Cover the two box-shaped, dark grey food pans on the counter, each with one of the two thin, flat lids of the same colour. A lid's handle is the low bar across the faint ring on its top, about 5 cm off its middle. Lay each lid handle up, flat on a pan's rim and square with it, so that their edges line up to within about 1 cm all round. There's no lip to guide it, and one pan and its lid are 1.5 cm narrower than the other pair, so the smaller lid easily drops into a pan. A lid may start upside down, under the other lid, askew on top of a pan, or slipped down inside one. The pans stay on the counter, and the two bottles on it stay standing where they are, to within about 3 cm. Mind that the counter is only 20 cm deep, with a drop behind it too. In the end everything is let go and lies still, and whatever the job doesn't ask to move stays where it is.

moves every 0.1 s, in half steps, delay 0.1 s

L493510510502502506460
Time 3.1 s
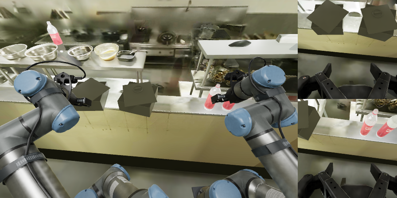C545 R596634376500588547600499502087 L414629368497586550600502502088

L487518517505506510460
L474542539511512523460
L465556552516516531469
L452578571520522543483
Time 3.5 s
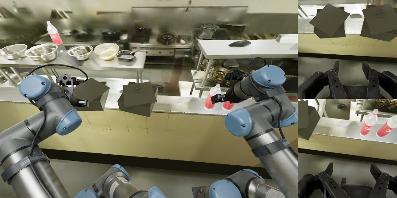C545 R596634376500588547600499502087 L410635373490582556599514496046

L445586579523524549494
L441594583523526553500
L443594579525526551500
L444592573521526549500
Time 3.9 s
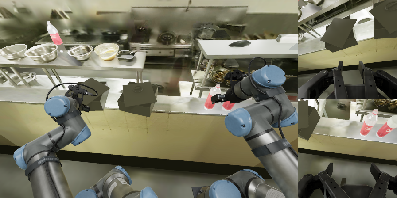C545 R596634376500588547600499502087 L401648386477570568590542487040

L446590569521524547500
L448586563519522545500
L451586559522522543500
L453584553520522543500
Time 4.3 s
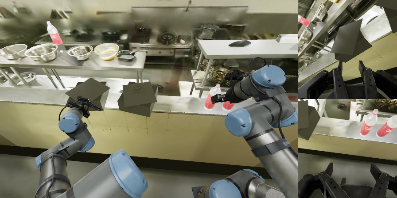C545 R596634376500588547600499502087 L390665400470549582568571483040

L455586550520522543500
L457588548519522545500
L457592548521524545500
L457600550525528551500
